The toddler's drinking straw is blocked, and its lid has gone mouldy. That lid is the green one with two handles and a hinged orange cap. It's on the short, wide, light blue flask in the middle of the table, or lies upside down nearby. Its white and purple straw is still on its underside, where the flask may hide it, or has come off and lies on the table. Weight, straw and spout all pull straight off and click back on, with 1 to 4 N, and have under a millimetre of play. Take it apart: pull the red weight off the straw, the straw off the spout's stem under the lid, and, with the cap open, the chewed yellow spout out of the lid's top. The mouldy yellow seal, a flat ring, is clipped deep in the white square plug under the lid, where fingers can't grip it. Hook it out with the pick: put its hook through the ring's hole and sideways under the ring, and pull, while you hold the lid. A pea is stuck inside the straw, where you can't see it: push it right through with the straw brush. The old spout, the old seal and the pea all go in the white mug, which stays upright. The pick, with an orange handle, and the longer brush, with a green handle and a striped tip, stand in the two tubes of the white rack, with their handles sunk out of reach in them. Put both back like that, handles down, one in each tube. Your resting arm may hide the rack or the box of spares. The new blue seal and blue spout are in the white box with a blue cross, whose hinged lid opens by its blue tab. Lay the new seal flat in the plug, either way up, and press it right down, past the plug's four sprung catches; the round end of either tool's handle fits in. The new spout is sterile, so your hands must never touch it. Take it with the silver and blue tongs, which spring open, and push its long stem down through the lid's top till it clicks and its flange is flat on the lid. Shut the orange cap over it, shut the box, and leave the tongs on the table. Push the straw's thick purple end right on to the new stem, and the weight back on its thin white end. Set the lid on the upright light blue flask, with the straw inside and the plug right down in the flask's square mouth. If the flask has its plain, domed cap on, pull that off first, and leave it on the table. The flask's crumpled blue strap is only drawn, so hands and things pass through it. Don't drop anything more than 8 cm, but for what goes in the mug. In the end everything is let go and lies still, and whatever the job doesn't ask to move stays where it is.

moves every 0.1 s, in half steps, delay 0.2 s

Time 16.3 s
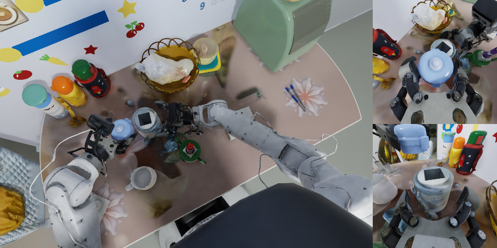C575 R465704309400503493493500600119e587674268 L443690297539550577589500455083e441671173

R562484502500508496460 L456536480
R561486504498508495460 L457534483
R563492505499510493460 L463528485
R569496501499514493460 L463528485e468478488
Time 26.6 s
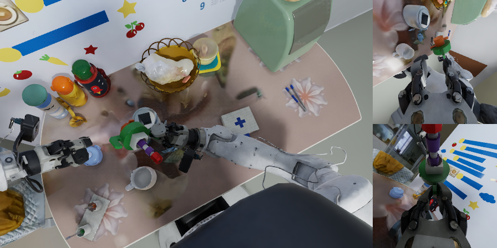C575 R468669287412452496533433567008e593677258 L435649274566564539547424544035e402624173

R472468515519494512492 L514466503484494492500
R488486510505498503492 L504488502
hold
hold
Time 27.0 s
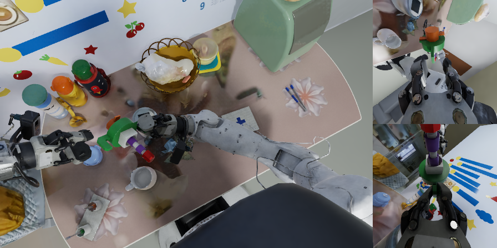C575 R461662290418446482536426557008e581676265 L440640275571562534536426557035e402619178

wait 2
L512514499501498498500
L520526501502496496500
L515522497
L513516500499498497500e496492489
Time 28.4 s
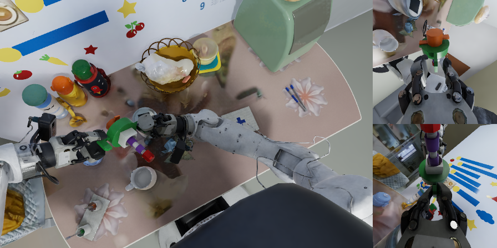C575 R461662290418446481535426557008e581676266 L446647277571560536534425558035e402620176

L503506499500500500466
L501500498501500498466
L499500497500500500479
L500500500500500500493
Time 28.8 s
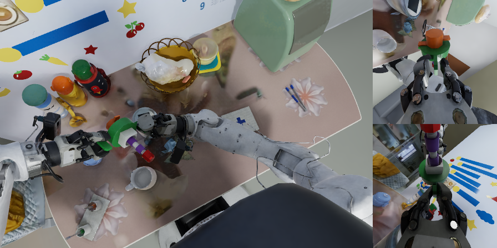C575 R461662290418446481535426557008e581676266 L448648277572560536533425557015e402619177

L500500500500500500493
L501500498500500500493
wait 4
R500500500500502500526
R500500500500502500526
R500502500500500500521
R501506498500500500505
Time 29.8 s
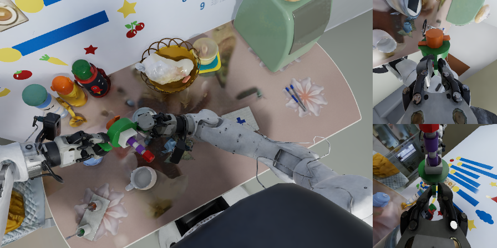C575 R461661291418446482536426557021e581676266 L448648277572559536533425557009e402619176

R501506498
R499506497
R499506497
R519520503
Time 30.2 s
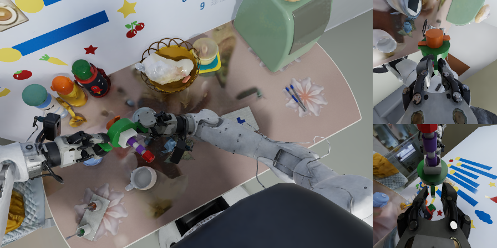C575 R461661291418446482536426557033e582676266 L448648277572559536533425557009e402619176

R541534507
R551544506502498496510 L496506504501500498493
R548540498504496493510 L492512507503500495493
R542534483512494490507 L487536513508500488493
R538530470516490490500 L484554519511500483493
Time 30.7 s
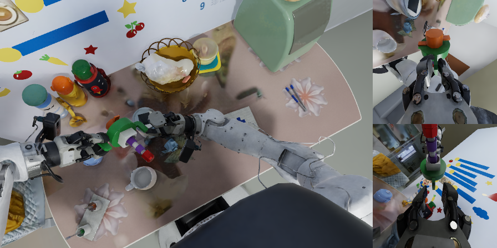C575 R468666291418446480535425556039e586676265 L447648278572559537532424557009e402619177

R527526464518488491500 L487568521510500480493
R515524465515488492500 L495566520510500480493
R511518470513490493500 L498562517509500482493
R505510482507494495500 L499536511505500491493
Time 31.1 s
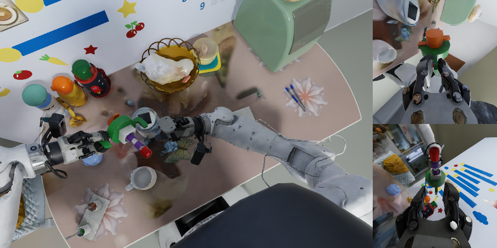C575 R475670286417454469528418550043e592673267 L445658281578547541524417550009e403625178

R505510487504494497500 L500528509504500493493
R505514485505494498500 L501526512506500492493
R505516487506496496500 L502532510505498491493
R504514488504496497500 L503526508505500491493
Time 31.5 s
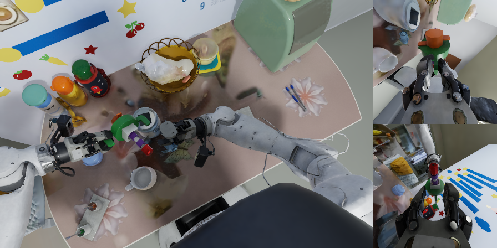C575 R477672283418457462524415546043e593672268 L444666284582539543518413545009e405630180

R503510490 L503520508504500493493
R500510491502498496500 L503516508
R500510491 L502512505502500496493
R503510490504498497500 L502512505503500495493
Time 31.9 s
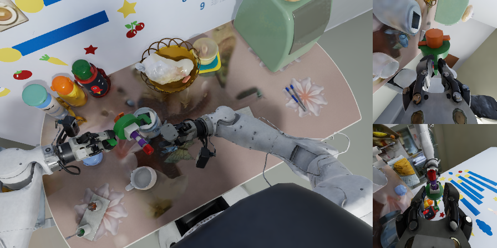C575 R477673281418459460522413545043e594672268 L445670286583534544513411543009e407634182

R503510490 L502514505
R503510490 L502514505502500496493
R502508492 L503508504
R501508494 L502504501
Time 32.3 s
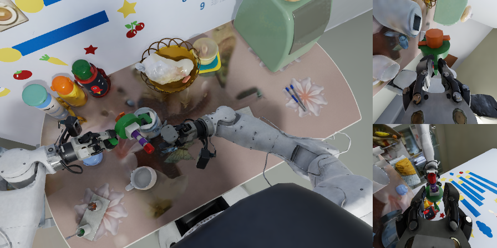C575 R477674280418460459521412543043e594672269 L445673287584531545511410542009e408636183

R500508496
R500508496
R502506496
R501506498
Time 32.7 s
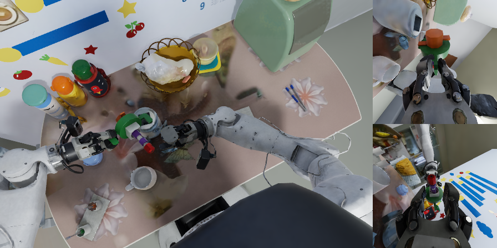C575 R478674280418460458521412543043e594672268 L445674287584530545510410542009e408636184

R501504498
R501504498
R499504497
R499504497
R501504498
R501504498
R499504497
R499504497
R501504498
R501504498
R499504497
R499504497
R501504498
R501504498
R499504497
R499504497
R501504498
R501504498
R499504497
R485502490504502500500
R474498485508504502500
R471494481507504504500
R482496486
R486496488502502501500
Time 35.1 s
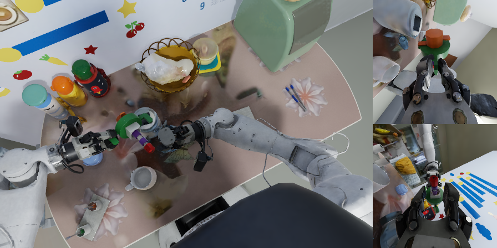C575 R475675278418461459522411539043e593673268 L445673287584530545510410542009e408636184

R485496490
R486496488
R485496490502500501500
R488496494
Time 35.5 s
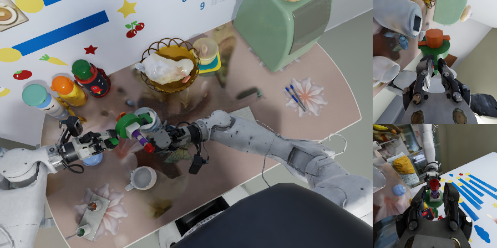C575 R472674277417461459523410538043e592673267 L445673287584530545510410542009e408636184

R488496492
R488496492
R492498494500500500460
R496500496500500500460
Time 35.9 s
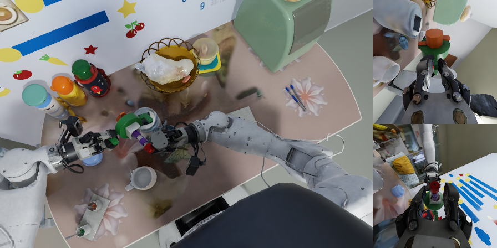C575 R469673276417461459524410537043e590674267 L445673287584530545510410542009e408636184

R497502496500500500470
R499500497500500500477
R499502497500500500477
R499502497500500500477
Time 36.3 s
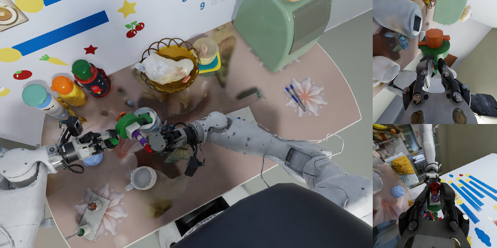C575 R469672275417461459524410537024e590674267 L445673287584530545510410542009e408636184

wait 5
R505500494
R511500488
R518498482
R520498483
R516498486
R513498488
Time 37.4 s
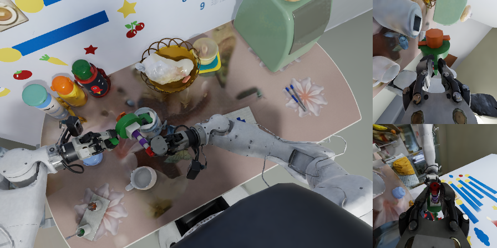C575 R471672272417461459524410537024e592674266 L445673287584530545510410542009e408636184

R512496490
R513498493
R513498493
R513498493
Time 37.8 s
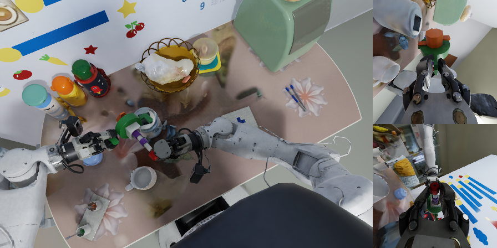C575 R473672270417461459524410537024e596673265 L445673287584530545510410542009e408636184

R510498494
R505498498
hold
hold
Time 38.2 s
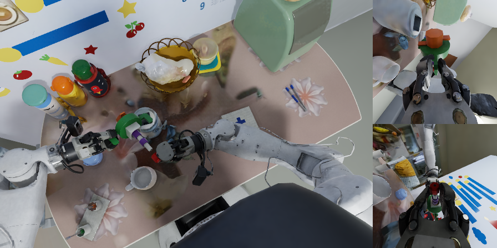C575 R475672268417461459524410537024e598673264 L445673287584530545510410542009e408636184

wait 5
R514508503497502487490
R527514505494506477490
R534520513491508469490
R533524519490510466490
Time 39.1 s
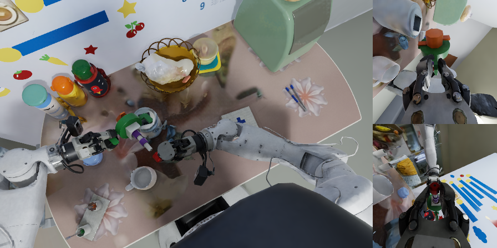C575 R477673269414466461519409538024e601671264 L445673287584530545510410542009e408636184

R532524525491510464490
R530524524491508464490
R530522524493510465490
R529524526493510465490
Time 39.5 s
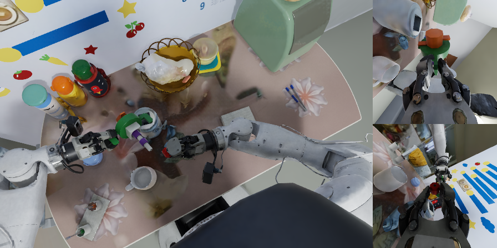C575 R483678273406487469499410543024e614663266 L445673287584530545510410542009e408636184

R528524525494508463490
R527524527494510463490
R526524529496510464490
R526526529496510464490
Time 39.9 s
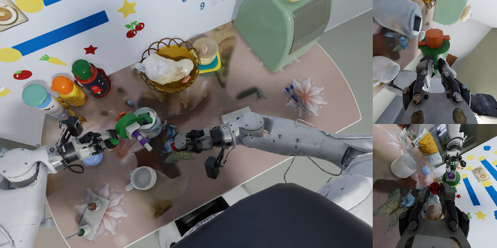C575 R488684279403511477478416549024e621654269 L445673287584530545510410542009e408636184

R524524532496512464490
R524522532496512464490
R521520533498510465490
R520520535499512466490
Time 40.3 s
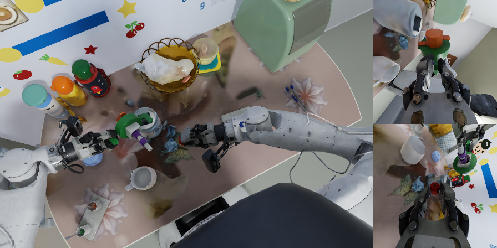C575 R494690285408537484461427555024e625647271 L445673287584530545510410542009e408636184

R517520538501514467490
R518520536499512466490
R513518536498514468490
R511518539501514467490
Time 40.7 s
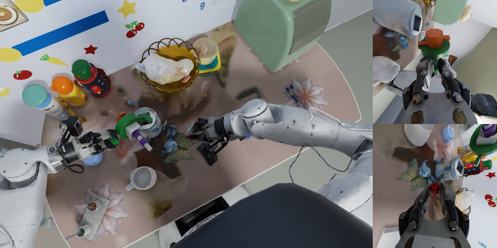C575 R499697292421561491447440561024e624646274 L445673287584530545510410542009e408636184

R511518537501514467490e464510531
R511520537500516469490e462502539
R514522539501516467490
R512524538501516467490
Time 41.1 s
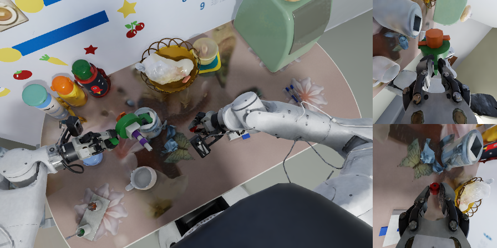C575 R503702300438579498441455567024e617650278 L445673287584530545510410542009e408636184

R509522536500518469490
R511524535500518469490e448496541
R511522535501518467490e447488547
R514522539502518465490
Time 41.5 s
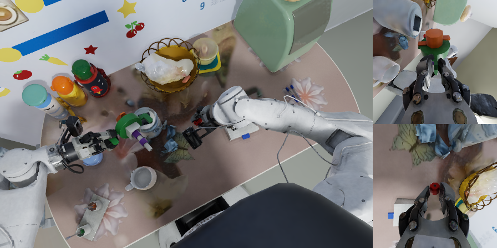C575 R507708307460592505441470575024e608653283 L445673287584530545510410542009e408636184

R509522536500520469490
R511524535500520469490
R512524533500520469490e441464546
R512524533500522469490e439432563
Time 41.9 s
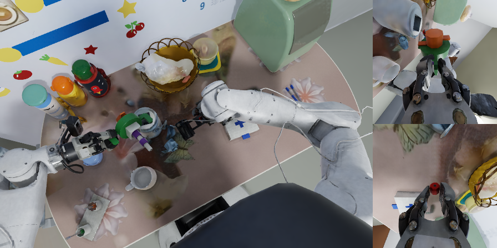C575 R511713315485598510447484583024e596652291 L445673287584530545510410542009e408636184

R517520542501520467490
R516518544503520468490
R511522535502518474490
R509524527503512481490
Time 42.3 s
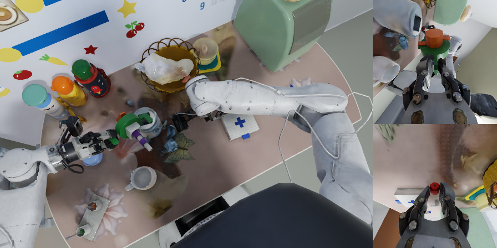C575 R515719320509599508459496591024e584643299 L445673287584530545510410542009e408636184

R507522517502508487490
R503518508499504493490e473482509
R500516504e479476510
R500512509
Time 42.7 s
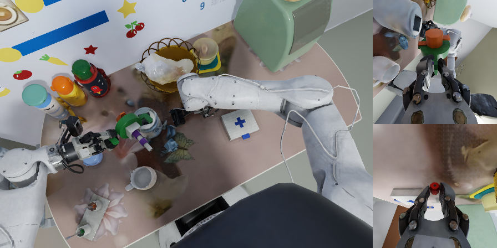C575 R517724324522597507466501594024e575639302 L445673287584530545510410542009e408636184

R501512507501502498490
R498510504
R498512499e483476507
R499516497e482472509
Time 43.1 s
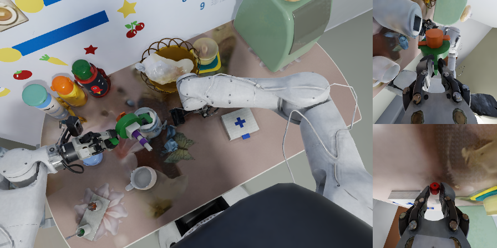C575 R517726325523597507467501595024e573636303 L445673287584530545510410542009e408636184

R503504508
R504504506503500499518
R504504502501500498518
R502502501501500498516
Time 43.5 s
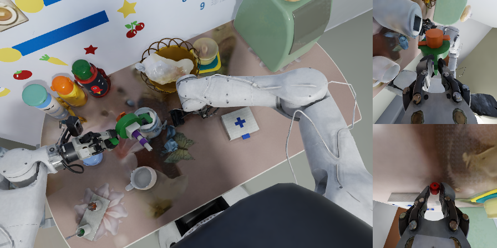C575 R516728325523597507467501595024e570634304 L445673287584530545510410542009e408636184

hold
hold
hold
hold
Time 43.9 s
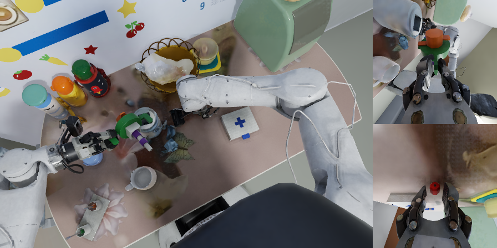C575 R517729325523597507467501595041e571633305 L445673287584530545510410542009e408636184

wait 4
R500472500500496500500 L502498501502500501493
R498446499501494503500 L502496501
R492438498503484508500 L505490503506502501493
R488444492504474511500e529444514 L507486504510502503493
R488450487504466513500e532440512 L511480505511504505493
R491450491506462514500 L513478505512504506493
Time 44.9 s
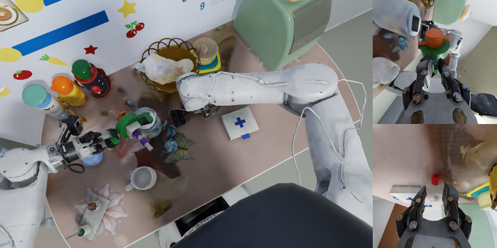C575 R516720324520598510460499592041e574629306 L446672287584529545511408539009e408636184

R490452488505464516500 L512476506515504505493
R488454485505464516500 L511476505513504505493
R488454485507464517500 L511478505512504506493
R488454485506466519500e548472493 L512476506512504506493
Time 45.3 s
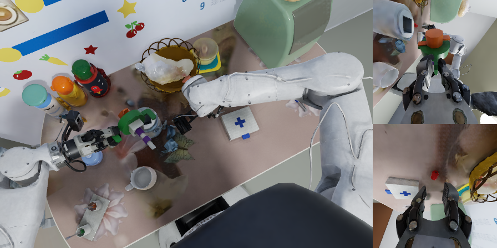C575 R513711321506598517438491578041e582620307 L448669288584528546515406530009e408636184

R488452483506466519500e551474492 L512476506512504506493
R490454484507466517500 L510476507515504505493
R489454481507466517500 L510476507515504505493
R488452483508466520500 L512478508512504506493
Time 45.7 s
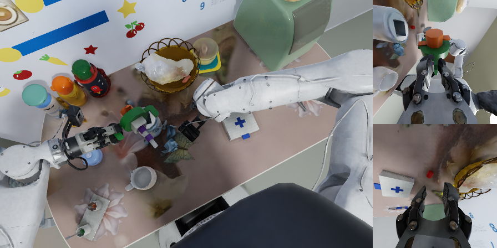C575 R511702318489597521422478559041e592616305 L451665290585528546520404521009e408635184

R487452482508466520500 L514476507512504506493
R488452483508468520500 L514476507515504505493
R487452482510468521500 L514476507515504505493
R488452483510468521500 L513478509513504505493
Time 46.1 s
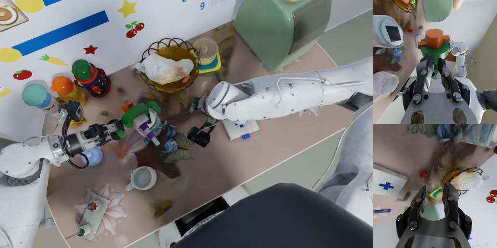C575 R508693314471593521414465536041e603614302 L453661291585527546524404512009e408635184

R489452481510468521500e547484474 L515476510513504505493
R490452484512470520500e543484472 L516476508515504505493
R491454482512470520500 L516474508515506505493
R488454480512470520500 L516476508514506507493
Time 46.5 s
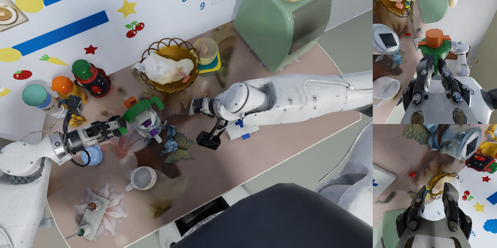C575 R505683311452586518414450512041e613613297 L455657293585526547528404502009e408634185

R488454483515470519500 L516476508514504507493
R488454483515470519500 L516474508513504505493
R488454483515472519500 L516474508513506505493
R488454483517472520500 L516474508515506505493
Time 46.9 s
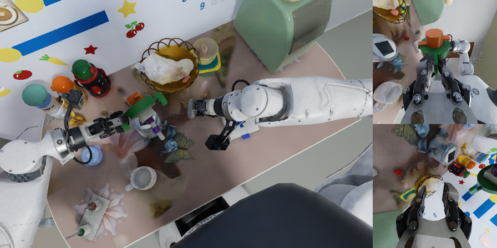C575 R502674307437576514422438487041e620612291 L458653295585525546532406492009e408634186

R488456483517470520500 L516474508515504505493
R488456483518470518500 L517474506515504505493
R488456487518472518500 L519472507515506505493
R487456487518472518500 L519472507515506505493
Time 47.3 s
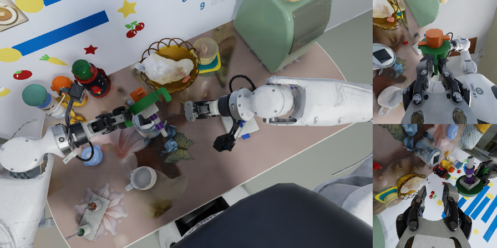C575 R499665303424565507438431463041e625613287 L461648296586523546535408481009e408633188

R488456489520474517500 L519472507515504505493
R487454491521474515500 L519472507515504505493
R493472496513484509500 L512482504510504503493
R494476499512486508500 L512484504508502502493
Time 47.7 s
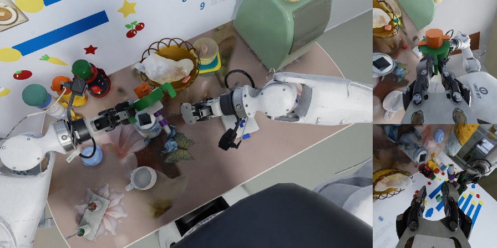C575 R496656299416554498457431443041e627613284 L465644298586522545538412471009e408632190

R490472493513482509500 L512484504507502504493
R491470495513484509500 L514480503510504503493
R495482497508490506500 L508486502506502501493
R491476495512484508500 L510484503507502504493
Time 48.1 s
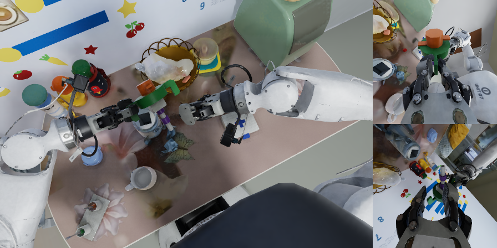C575 R494650298413549492469434432041e627613285 L467641298587521545539415465009e408632191

R486462488519474512500 L515476505512504506493
R491472495514484507500 L513480505510504503493
R498490504505498503500 L505490503
hold
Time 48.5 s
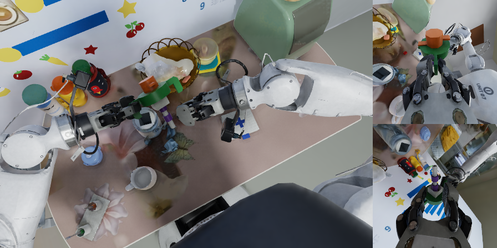C575 R492645296412544484483439423041e626612286 L469638299587521544540418459009e409631192

hold
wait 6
R486508497
R475514496497500501500
R474518494
